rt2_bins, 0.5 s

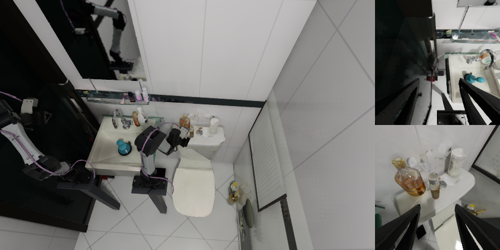R 333 -426 164, 71 -46 -53, -55 -84 0, 61. L 217 324 494, 74 0 -67, 0 -100 0, 72. Camera -338 -482 1302, 56 4 -83, 7 -100 0

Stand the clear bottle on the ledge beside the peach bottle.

0 129 129 128 128 127 130 78 128 128 128 128 128 128 52
